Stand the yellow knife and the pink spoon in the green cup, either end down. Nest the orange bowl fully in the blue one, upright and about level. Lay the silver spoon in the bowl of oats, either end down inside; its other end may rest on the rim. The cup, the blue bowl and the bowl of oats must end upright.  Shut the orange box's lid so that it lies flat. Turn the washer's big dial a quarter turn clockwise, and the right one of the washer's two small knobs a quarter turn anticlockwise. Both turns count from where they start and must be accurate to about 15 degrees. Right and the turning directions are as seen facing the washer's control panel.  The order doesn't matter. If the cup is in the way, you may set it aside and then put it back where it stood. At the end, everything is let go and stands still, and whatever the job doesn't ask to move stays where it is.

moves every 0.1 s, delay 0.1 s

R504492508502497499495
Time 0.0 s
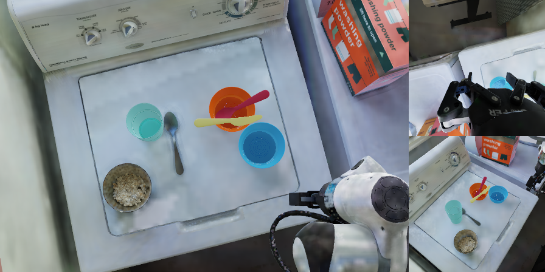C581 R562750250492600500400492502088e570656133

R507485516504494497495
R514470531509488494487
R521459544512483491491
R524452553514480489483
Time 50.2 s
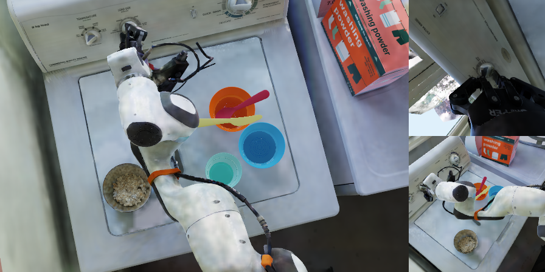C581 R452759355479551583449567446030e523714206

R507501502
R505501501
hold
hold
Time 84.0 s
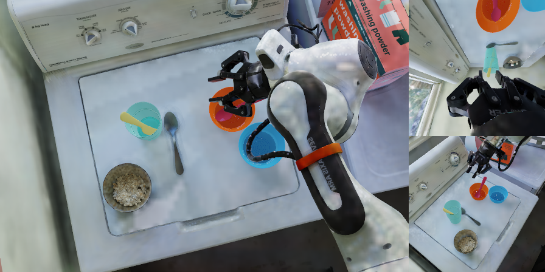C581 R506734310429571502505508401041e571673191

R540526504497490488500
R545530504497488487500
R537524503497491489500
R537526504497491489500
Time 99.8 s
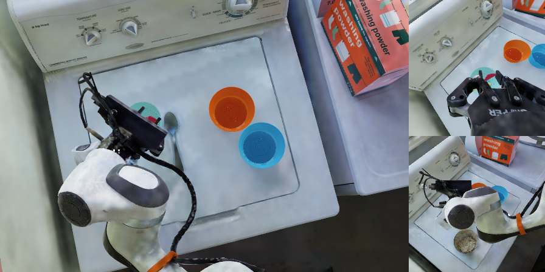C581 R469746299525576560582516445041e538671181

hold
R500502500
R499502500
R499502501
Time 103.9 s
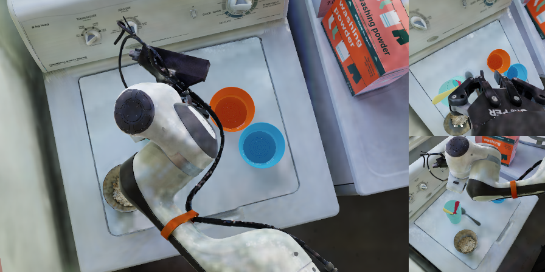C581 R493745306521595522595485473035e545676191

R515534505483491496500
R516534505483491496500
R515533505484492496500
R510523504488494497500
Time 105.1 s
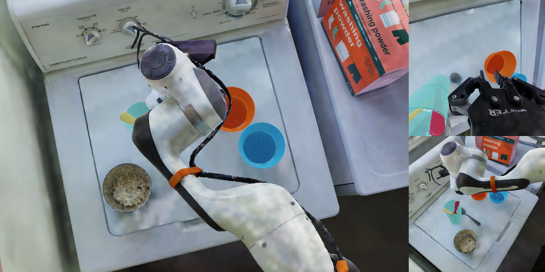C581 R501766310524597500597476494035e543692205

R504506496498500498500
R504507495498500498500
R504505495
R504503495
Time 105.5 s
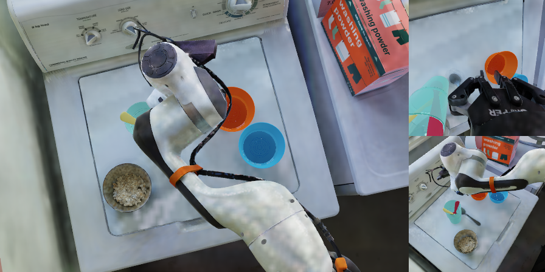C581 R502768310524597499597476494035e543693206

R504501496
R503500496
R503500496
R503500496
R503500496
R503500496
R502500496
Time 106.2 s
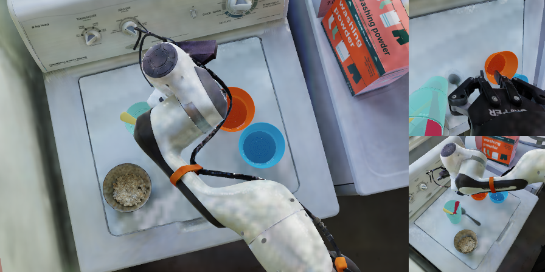C581 R502768310524597498597476494035e543693206

R502500497
R501500498
hold
hold
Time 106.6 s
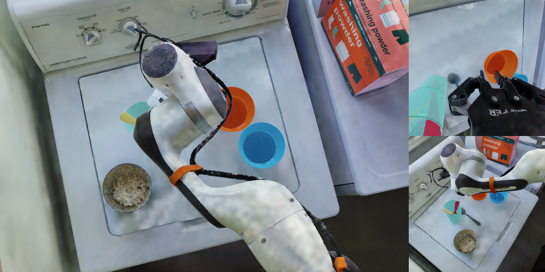C581 R502768309525597498597475494035e543693206

R502499499
R502499500
R502498500
R501498500
R501498500
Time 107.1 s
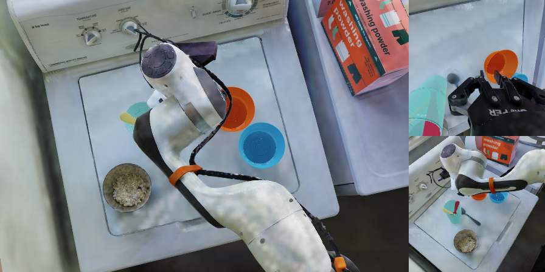C581 R502768309525597498597475494035e543693206

R500498499
hold
hold
hold
hold
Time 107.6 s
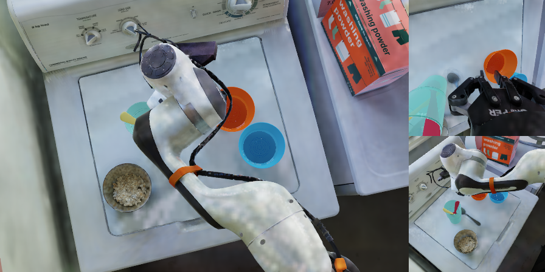C581 R502768309525597498597474494035e543693205

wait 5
R501504501
R502509501
R504514501
R504516502
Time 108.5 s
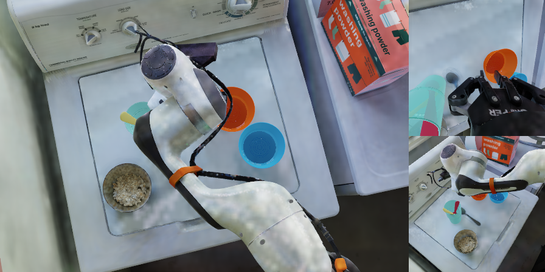C581 R503769308526596497596474495035e543693205

R503516502
R503513503
R502511503
R501510503
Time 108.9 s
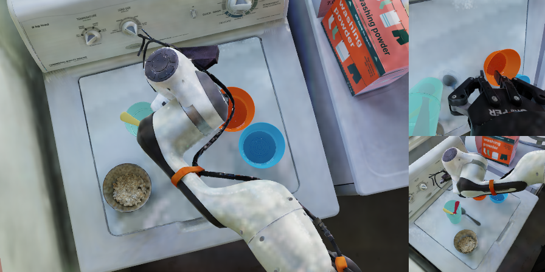C581 R504774308527596497596473495035e543693206

R501510503
R500507503
R500506503
R500504503
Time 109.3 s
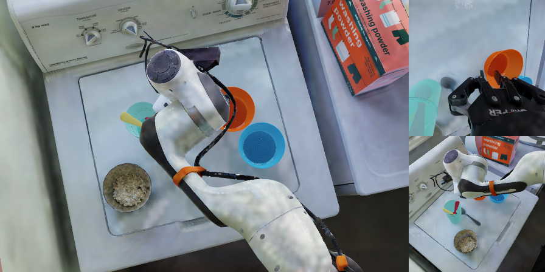C581 R505776308526596497596473495035e544693206

R500503503
R499502503
R499502503
R499501503
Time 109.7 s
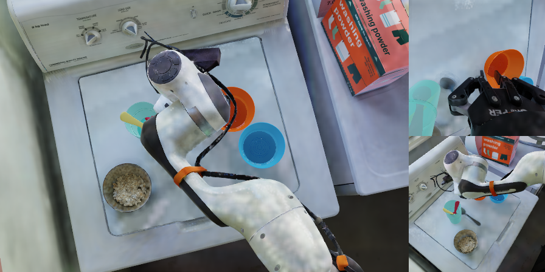C581 R505776308526596497596473495035e544693206

R499501504
R499501503
R500501502501500501465
R499501501500500500465
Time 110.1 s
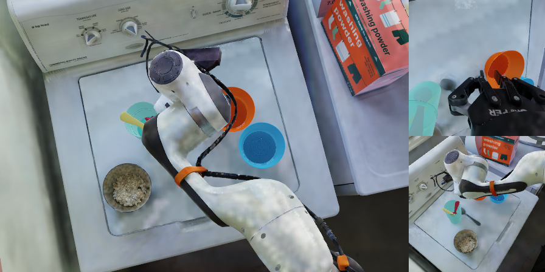C581 R505777309526597498596474494033e544693206

R499500500500500500467
R499500499500500500477
R499500500500500500486
R500500500500500500495
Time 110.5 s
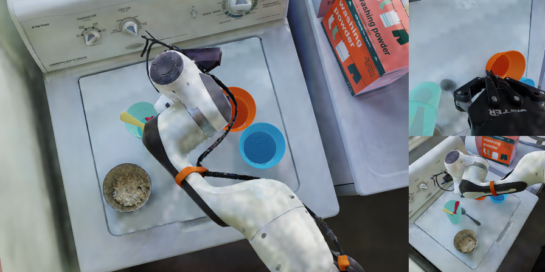C581 R505777309525597498597475494003e545692206

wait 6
R500490500
R500480500
R503459497
R506441493
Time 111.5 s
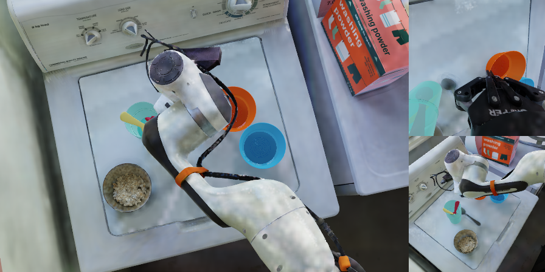C581 R505774309525597499597475494003e545690204

R516435479
R524436467
R530457458497499500497
R533477451496499500497
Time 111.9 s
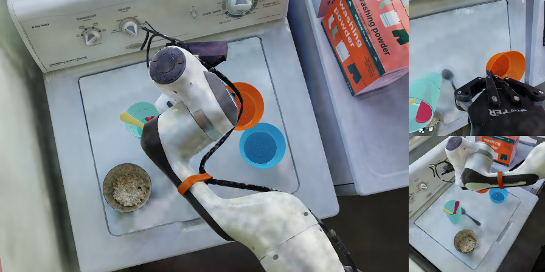C581 R510755305526596502596474492003e548682198

R531493451495499501497
R522502461496499502497
R517508469497499503497
R512510475498498503497
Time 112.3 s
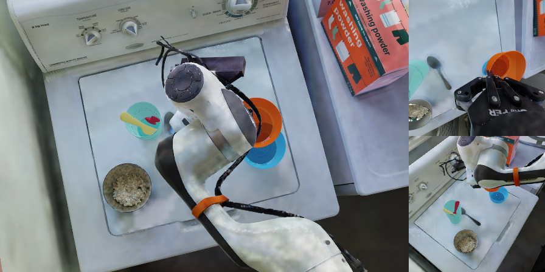C581 R518754294529596499595471492003e553673189

R509510479498498504497
R506508482499498504497
R504505485499499504497
R503503488499499504497
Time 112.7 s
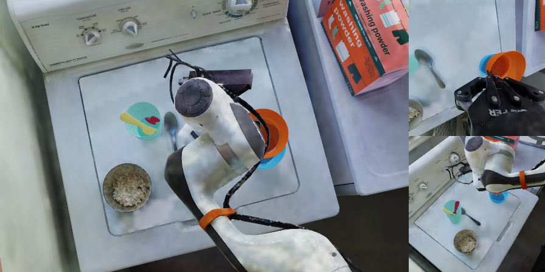C581 R522757289529596498595471492003e554669185

R500500492499499504497
R500500493499499505497
R499500494499499505497
R500501493499499505497
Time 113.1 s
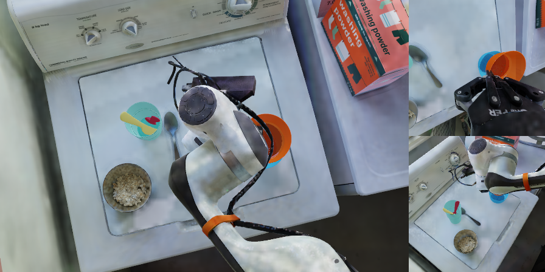C581 R524759287529596498595471492003e555668183

R499500494499499504497
R498499496499499504497
R496497498499499504497
R495496500499499505497
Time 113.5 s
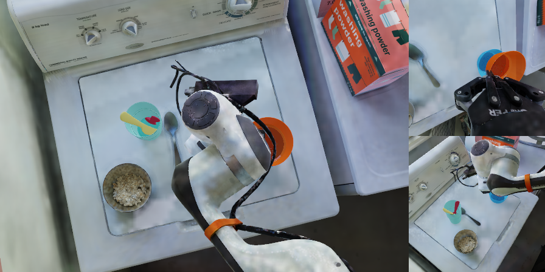C581 R525760285530595498595470493003e555667181

R495496501499499505497
R495496501499499505497
R496496501499499504497
R498497501
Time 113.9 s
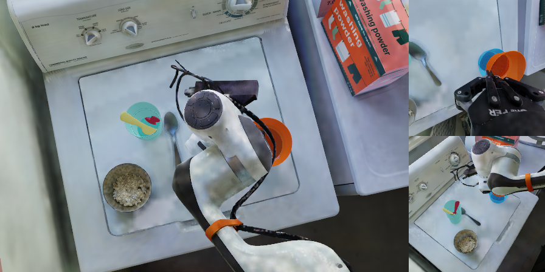C581 R524759285527596498596473493003e556667181

R499498501
hold
hold
hold
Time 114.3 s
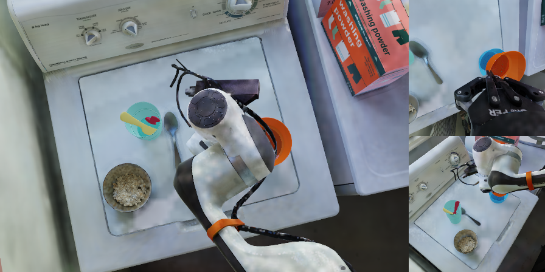C581 R524759285525597497597475494003e556666180

hold
hold
hold
hold
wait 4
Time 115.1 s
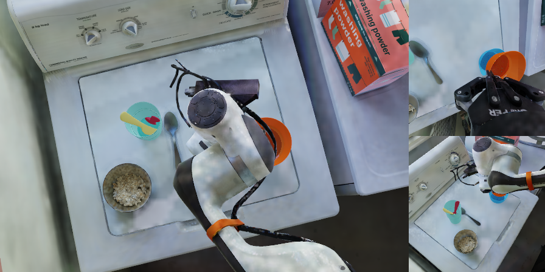C581 R524759285525597497596474494003e556667181

hold
R500508501
R499516501
R499524501
R500527501
R501527500
R502522499
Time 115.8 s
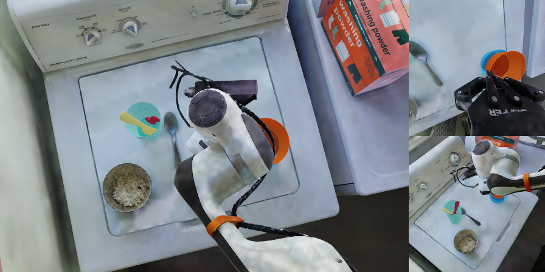C581 R523765286524597497597476495003e556668183

R502517499
R502513499
R502512499
R502512499
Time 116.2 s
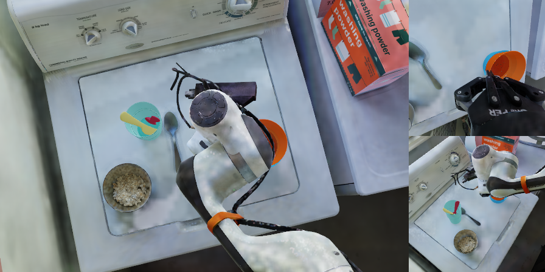C581 R523769286524597496597476495003e556669184

R503511499
R503510499
R504509499
R504507499
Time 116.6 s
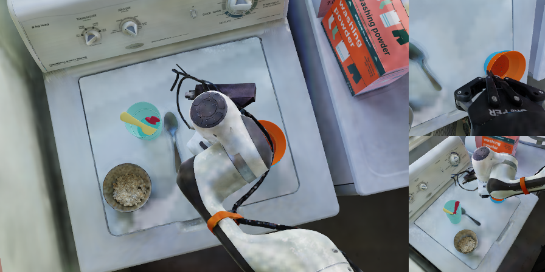C581 R522771286523597496597477495003e556669184

R504505500
R503504500
R503504500
R503504500501500498518
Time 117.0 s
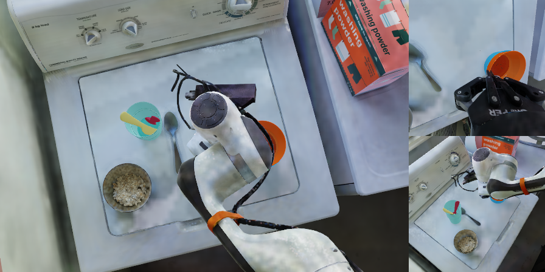C581 R523771286524597496597476494003e556669185

R503503499501500499518
R502501500501500500517
R501500500500500500508
hold
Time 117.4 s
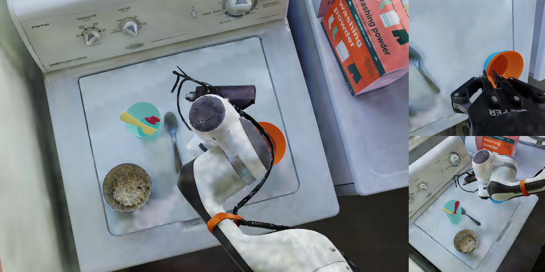C581 R523773286525597497597475494021e556669185

R501498500
R501498499
R501498499
R501498499
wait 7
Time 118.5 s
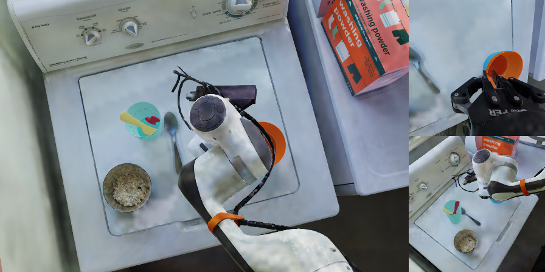C581 R523772286525597497597475494021e556669184

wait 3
R499491499
R497481500
R480469496502497503500
R464461493503494506500
